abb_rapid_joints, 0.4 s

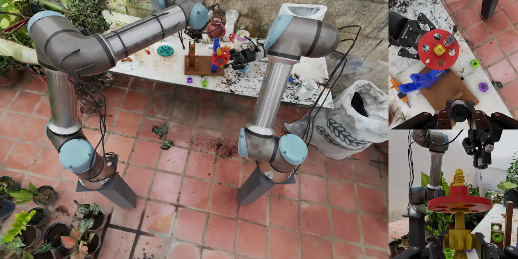R joints 73 -51 87 -42 -35 5, 525 -205 122, -30 95 -6, 95 30 1, 45. L joints 39 -66 68 -103 -92 -98, 544 -67 261, 9 -17 -98, -72 67 -18, 24. Camera -341 3 944, 49 -4 -87, -4 -100 2
T_ROB_R: MoveAbsJ [72.9,-51.4,86.9,-41.5,-35.1,4.7], vmax, fine, tool0;
T_ROB_R: g_MoveTo 44.7;
T_ROB_L: MoveAbsJ [38.8,-66.0,68.2,-103.1,-91.9,-97.8], vmax, fine, tool0;
T_ROB_L: g_MoveTo 23.6;

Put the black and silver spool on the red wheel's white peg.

T_ROB_R: g_MoveTo 5.2;
T_ROB_L: MoveAbsJ [36.1,-61.2,69.3,-119.0,-96.2,-84.9], vmax, fine, tool0;
T_ROB_L: g_MoveTo 0.0;
